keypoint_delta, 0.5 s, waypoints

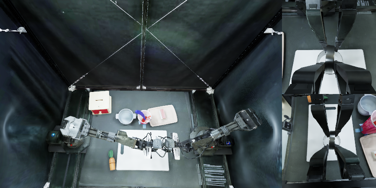R 161 1043 139, -70 71 1, 1 0 100, 13. L 121 1040 144, 69 73 1, -1 2 -100, 11. Camera 1212, 2 90 44, 100 -2 0

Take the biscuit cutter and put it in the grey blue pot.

R499500501501501514501501489 L500500501501500510501500489
